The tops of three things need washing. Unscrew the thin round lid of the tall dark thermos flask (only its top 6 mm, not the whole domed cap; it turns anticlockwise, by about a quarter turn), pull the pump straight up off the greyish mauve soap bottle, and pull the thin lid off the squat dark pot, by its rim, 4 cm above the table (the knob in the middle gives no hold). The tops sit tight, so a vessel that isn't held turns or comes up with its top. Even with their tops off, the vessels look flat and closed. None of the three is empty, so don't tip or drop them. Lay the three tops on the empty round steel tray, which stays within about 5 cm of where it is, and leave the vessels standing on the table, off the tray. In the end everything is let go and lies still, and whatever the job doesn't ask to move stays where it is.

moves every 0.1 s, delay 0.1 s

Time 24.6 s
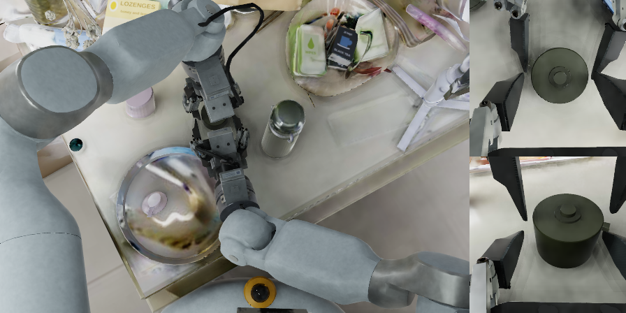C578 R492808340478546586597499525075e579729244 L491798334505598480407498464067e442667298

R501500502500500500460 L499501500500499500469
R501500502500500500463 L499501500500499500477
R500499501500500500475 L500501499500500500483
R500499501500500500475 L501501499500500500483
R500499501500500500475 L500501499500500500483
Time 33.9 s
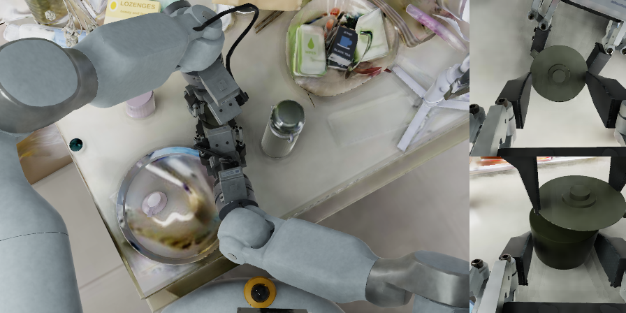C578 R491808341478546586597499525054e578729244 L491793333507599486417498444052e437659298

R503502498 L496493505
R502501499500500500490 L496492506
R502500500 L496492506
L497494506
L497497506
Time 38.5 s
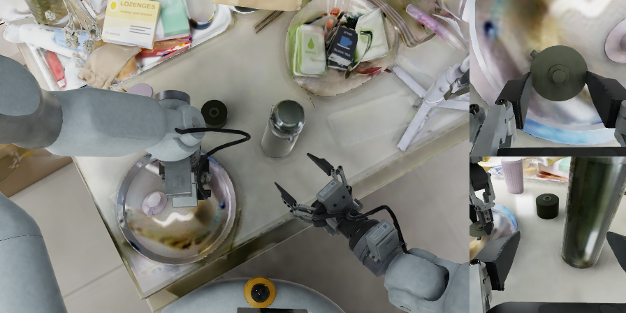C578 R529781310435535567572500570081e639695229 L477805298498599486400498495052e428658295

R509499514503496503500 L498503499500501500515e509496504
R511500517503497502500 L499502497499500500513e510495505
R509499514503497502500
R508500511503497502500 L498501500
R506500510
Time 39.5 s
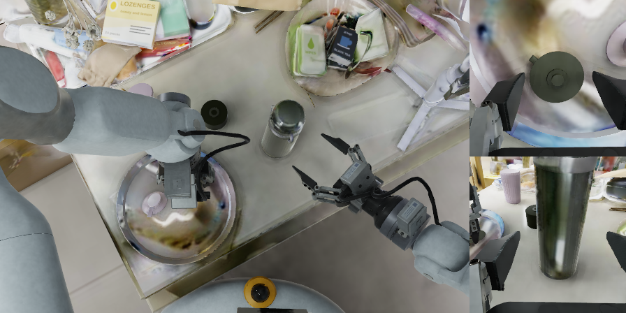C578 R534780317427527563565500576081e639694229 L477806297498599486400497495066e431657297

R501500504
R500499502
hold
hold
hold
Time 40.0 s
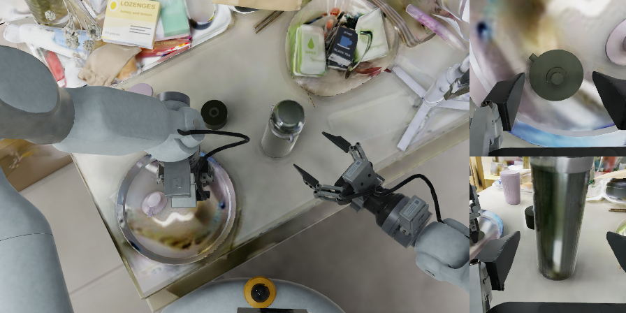C578 R534780318427526563565499576081e639694229 L477806298498599486400498495066e431655297

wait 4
L501492501501503500500
L502484503502505500500
L507472504502507500500
L508466504501507501500
L515457508501509500500
L521451510502510499500
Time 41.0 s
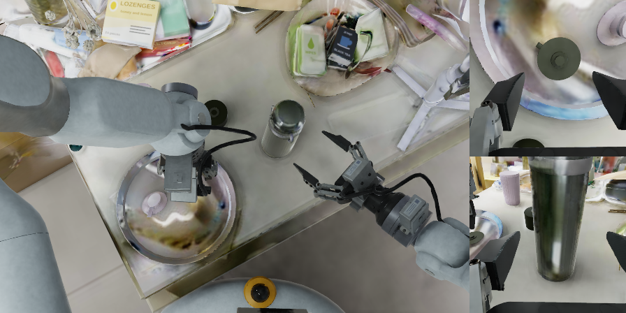C578 R534780318427526563565499576081e639694230 L481790301496599490400497508066e432644297

L525448512503510499500e500468496
L526450511502510500500e500472495
L529451511502510499500
L530452514502510499500
L531454514502509499500
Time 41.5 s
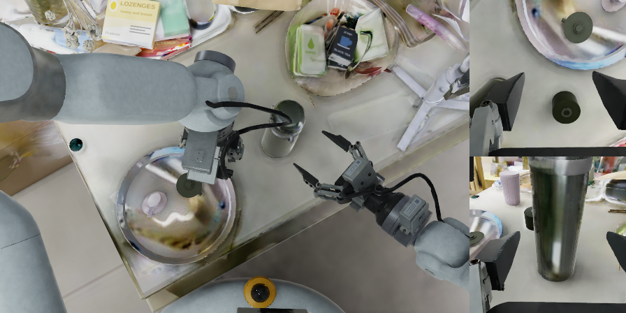C578 R534780318427526563565499576081e639694230 L493767307496600493403497523066e435631295

L532455516503509499500e509481497
L534457518503510499500e509486499
L537459519503510499500
L540463522503509499500
L542466524503509499500
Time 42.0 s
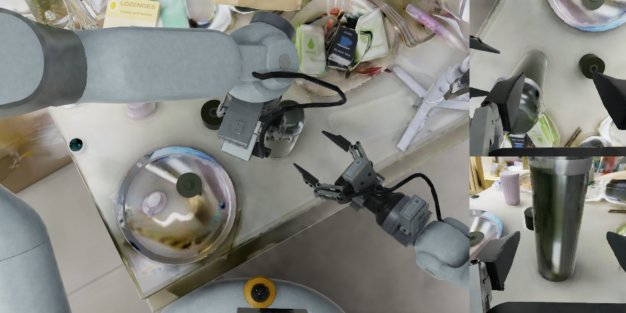C578 R534780318427526563565499576081e639694230 L512745315497600498409498540066e442623295

L531484519502507499500e512511507
L519499513502504499500e502521508
L510510505500502500500
L509507503500503500500
L507504504e499515504
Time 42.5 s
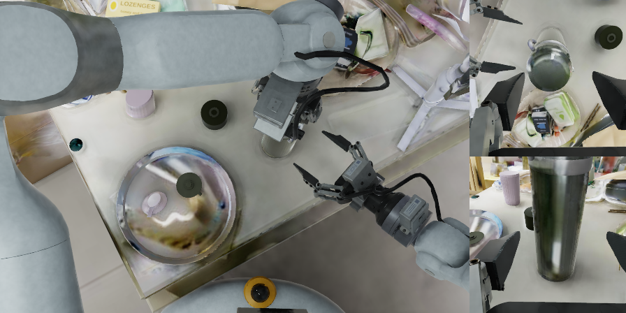C578 R534780318427526563565499576081e639694230 L520744320497600501411497546066e447626297

L506504503501501499500e496516504
L506504502501501499500
L506504502500502500500
L506504502
L505503502e498514503
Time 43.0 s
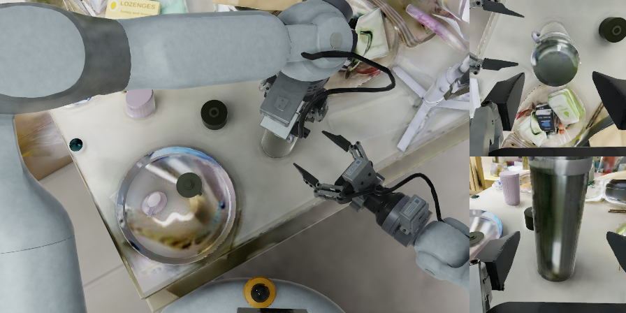C578 R534780318427526563565499576081e639694230 L523746321497600501412497548066e448630298

L503502501e495512502
hold
hold
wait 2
R490504507 L499506500
R481507513 L497512500
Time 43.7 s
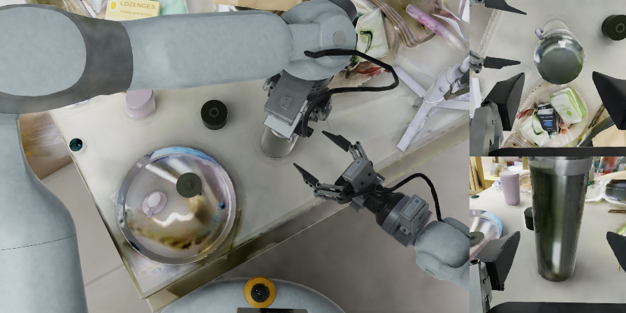C578 R532781319427526563565500576081e637696231 L524748321498600501413497549066e447634299

R484504510 L498510499
R489504510 L498508499
R490506511 L500506500e495511501
R487504511e490513500 L499507499e495513501
R491504508e492512497 L500505499
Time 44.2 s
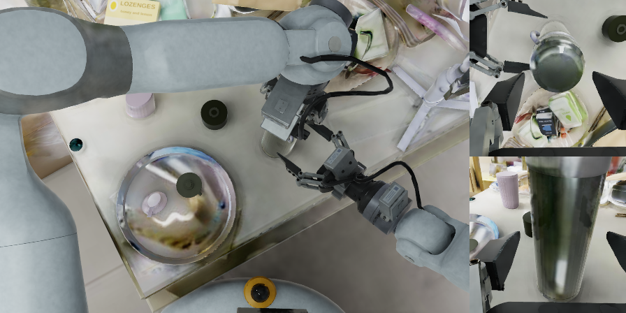C578 R526782325427526563565499576081e633701234 L523751321497600501413497548066e447637300

R496503504 L501502500
R497503503 L501501501
R496504503
R494503504 L501501500
R495502504 L501501500
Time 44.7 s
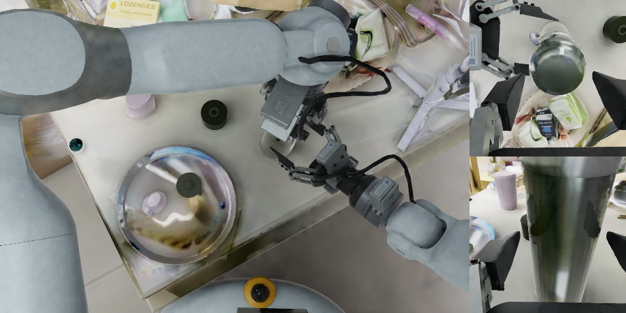C578 R523783327427526563565500576081e630704234 L523752321497600501412497548066e446639300

R496502504 L501501500e496507500
R496503504 L500501500e496507500
R497502504
R499501502500500499460e498504496 L500501500500501500470
R500501500500500499460e499503495 L499501500500501500470
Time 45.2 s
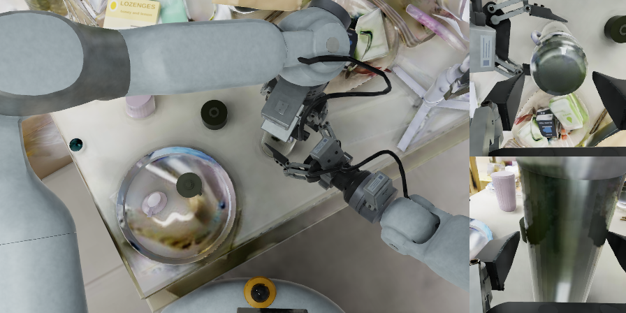C578 R522784329427527563565499576064e629705234 L523752321498600501413497549055e446641300

R500500499500500500460 L499500500500500500478
R500500499500500500473 L500501499500500500485
R500500500500500500473 L500501499500500500485
R500500500500500500473 L500500499500500500485
hold
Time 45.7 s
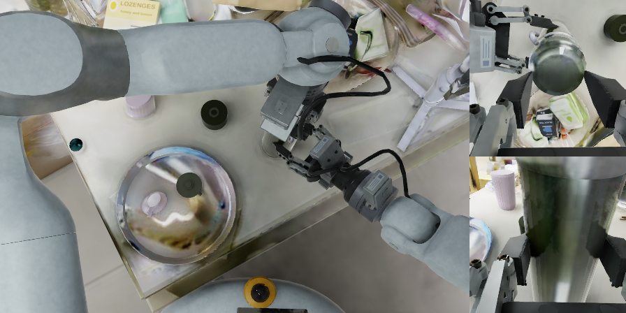C578 R521784328427527563565499576056e629706234 L523752321498600501413497549051e445641300

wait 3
L500500500500483500490
L500500500500466500490
L500500500500455500490
L500500500500451500490e494514500
L500501499500449500490e492519500
L501501499500448500490
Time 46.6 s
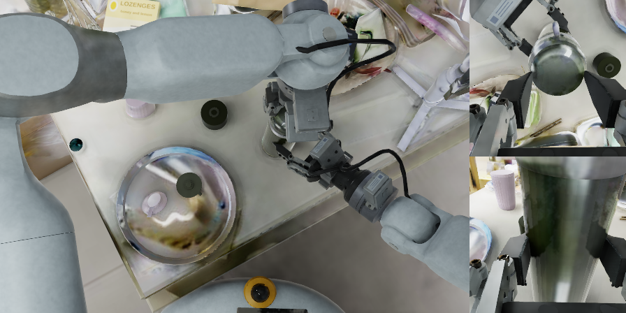C578 R521784328427527563565499576056e629706234 L524752321497600500404498471051e444644300

L500500499500449500490
L500500500499449500490
L501500500499463499490
L501499500500478499490
L501495500500490500490
